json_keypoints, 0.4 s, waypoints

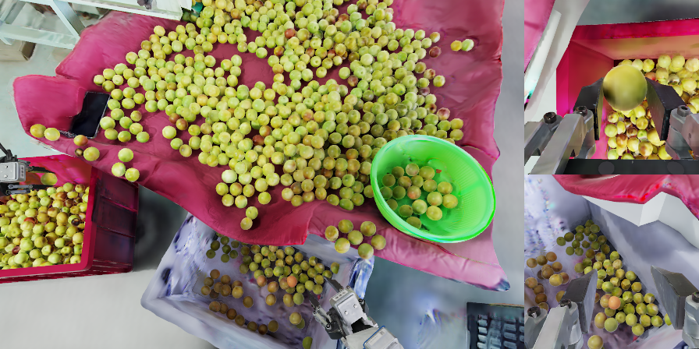R 312 -128 390, 47 49 -73, 72 -70 0, 47. L 422 587 364, 31 -30 -90, -93 -31 -22, 33. Camera 292 -17 1091, 33 9 -94, 21 -98 -1
{"right": {"points": [255.3, -186.7, 477.3, 288.1, -104.6, 389.6, 336.1, -151.2, 389.4]}, "left": {"points": [384.8, 622.6, 472.4, 397.6, 578.9, 358.3, 446.6, 595.2, 369.8]}}

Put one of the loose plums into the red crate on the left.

{"right": {"points": [255.4, -186.7, 477.3, 288.1, -104.5, 389.6, 336.2, -151.1, 389.5]}, "left": {"points": [356.9, 627.9, 429.5, 371.8, 585.1, 315.9, 415.2, 599.6, 325.8]}}
